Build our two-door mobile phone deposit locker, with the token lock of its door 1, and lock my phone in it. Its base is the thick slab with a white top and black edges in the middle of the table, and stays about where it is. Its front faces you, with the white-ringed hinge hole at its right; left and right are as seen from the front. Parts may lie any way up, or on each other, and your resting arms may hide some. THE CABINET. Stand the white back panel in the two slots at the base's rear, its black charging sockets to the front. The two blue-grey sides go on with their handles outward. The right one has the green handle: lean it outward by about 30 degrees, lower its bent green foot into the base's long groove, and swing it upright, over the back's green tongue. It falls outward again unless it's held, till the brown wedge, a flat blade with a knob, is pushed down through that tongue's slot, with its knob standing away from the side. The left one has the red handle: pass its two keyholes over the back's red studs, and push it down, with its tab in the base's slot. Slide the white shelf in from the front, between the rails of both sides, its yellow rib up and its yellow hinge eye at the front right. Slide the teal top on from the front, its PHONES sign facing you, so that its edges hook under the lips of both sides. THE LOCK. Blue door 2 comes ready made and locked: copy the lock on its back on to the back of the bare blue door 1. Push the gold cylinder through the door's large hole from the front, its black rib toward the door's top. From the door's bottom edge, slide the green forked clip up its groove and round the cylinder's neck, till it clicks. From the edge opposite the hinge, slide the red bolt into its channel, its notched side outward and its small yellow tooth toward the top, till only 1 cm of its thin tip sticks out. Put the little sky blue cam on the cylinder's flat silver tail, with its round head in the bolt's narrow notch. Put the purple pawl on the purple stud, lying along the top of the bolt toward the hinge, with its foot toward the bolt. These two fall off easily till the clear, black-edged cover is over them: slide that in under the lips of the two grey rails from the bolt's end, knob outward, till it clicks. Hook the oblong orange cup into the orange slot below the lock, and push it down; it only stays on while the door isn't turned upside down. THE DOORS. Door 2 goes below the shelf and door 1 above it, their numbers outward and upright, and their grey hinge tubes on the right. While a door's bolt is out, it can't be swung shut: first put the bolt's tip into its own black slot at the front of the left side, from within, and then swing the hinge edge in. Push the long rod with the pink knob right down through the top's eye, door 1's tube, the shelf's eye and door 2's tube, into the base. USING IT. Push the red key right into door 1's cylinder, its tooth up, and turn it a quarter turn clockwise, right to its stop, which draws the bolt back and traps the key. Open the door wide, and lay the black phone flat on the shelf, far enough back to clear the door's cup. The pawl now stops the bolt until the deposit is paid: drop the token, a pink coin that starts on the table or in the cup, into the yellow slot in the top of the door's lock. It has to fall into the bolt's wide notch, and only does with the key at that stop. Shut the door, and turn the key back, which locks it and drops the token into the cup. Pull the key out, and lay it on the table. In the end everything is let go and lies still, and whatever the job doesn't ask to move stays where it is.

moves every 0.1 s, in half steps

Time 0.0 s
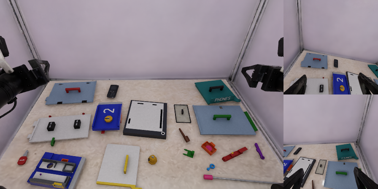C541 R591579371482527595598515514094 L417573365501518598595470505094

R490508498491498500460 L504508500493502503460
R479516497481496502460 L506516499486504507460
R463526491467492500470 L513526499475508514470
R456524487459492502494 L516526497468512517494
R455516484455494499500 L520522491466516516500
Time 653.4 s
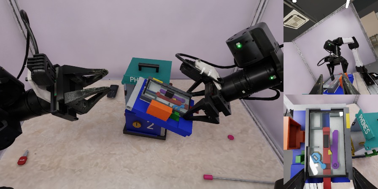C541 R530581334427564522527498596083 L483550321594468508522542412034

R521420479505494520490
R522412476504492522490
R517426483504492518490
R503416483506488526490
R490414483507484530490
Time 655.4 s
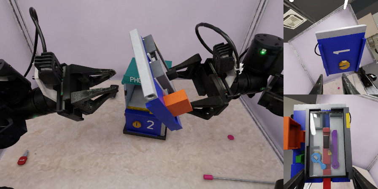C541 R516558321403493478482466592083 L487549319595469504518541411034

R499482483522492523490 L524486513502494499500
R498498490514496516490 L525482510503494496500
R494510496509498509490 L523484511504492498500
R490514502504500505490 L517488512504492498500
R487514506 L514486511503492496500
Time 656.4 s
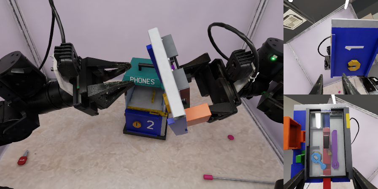C541 R518556316406485470479455587083 L494546320595468504518541411034

R485514516496508497490 L501498511502492499500
R487510515496506497490 L501498511502492499500
R489508514496506497490 L501498511502492499500
R493506510 L500498509502494499500
R498502505 L502498508
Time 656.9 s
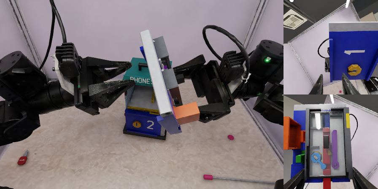C541 R516557318405486473482456588083 L494546320595468506519542411034

L500498504
hold
hold
hold
hold
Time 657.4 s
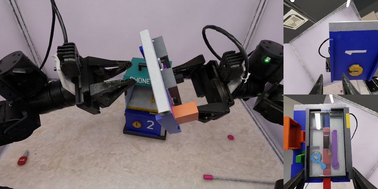C541 R516557318405486474482456588083 L494546321594468507521542412034

hold
R503498496
R503496496
R503496496
R503496496
R503496496
R503496496 L511494499500500500506
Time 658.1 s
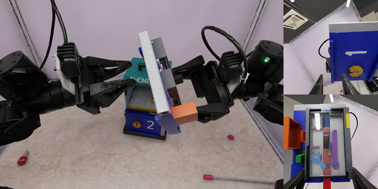C541 R516558318404487474482457588083 L494546321594468507521542412035

R503496496 L522490501500502500506
R504496498 L531488501501502502505
R503496496 L535496504
R502496499 L527504505
R501496497 L522506505
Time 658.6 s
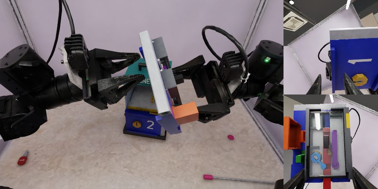C541 R516558318404487474482457588083 L498542321594466505520543412040

L520506506
L522508505
L524508504
L525510506
L523510507
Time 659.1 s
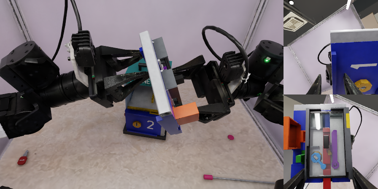C541 R516558318405487473481457588083 L501540321594466504520543412040

L519510507
L513514505
L509514505
L508514503
L509514505
L509514505
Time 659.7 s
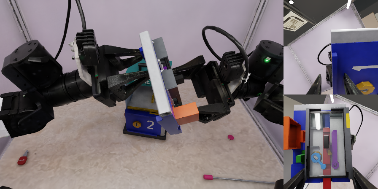C541 R516558318405487473481457588083 L502541321594467505520543412040

L508512503
L505510502
L505508502
L504508503
L504506503
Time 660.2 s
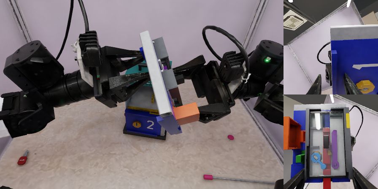C541 R516557318405486473481456588083 L503541321595468506520543412040

L503506501
L503504501
hold
hold
hold
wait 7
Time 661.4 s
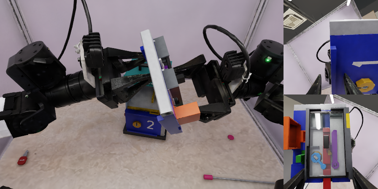C541 R516557318405486473482456588083 L504542321595469506519543412040

L497498499
L497498499
L497496499
L497498499
hold
L497498499
hold
L497498499
hold
L497498499
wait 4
L497498499501500497460
L497498499501500497460
L497498499501500497476
L497498499499500498494
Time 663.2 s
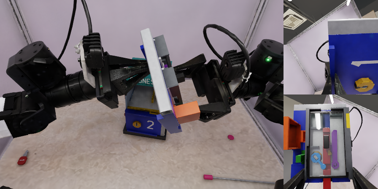C541 R516557318405486474482456588083 L504542321595469506520543412007

L497498499499500498494
L497498499499500498494
hold
hold
hold
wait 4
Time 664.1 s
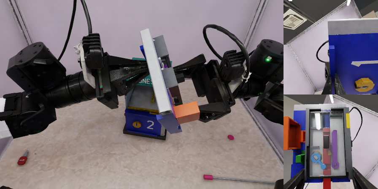C541 R516557318405486474482456588083 L504542321595469506520543412007

R500502500500498500514
R500502500500498500511
R500502500500498500511
R500506500 L497492499
R498508501 L496484497
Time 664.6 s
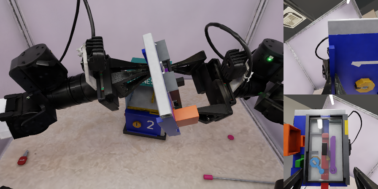C541 R516556318405485473482455587092 L504544322595470506519542411007

R498510501 L495484498
R499510503 L495484498
R499508503 L496484497
R511510506 L496484497
R521510508 L496484497
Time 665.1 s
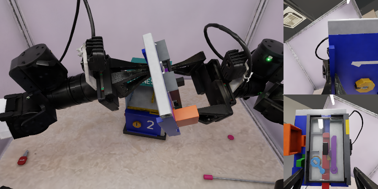C541 R516556318405485472481455587092 L504544322595470506519542411007

R535512513 L495484498
R540514510 L495486498
R538516506 L496486495
R527518501 L496486495
R520520500 L496486495
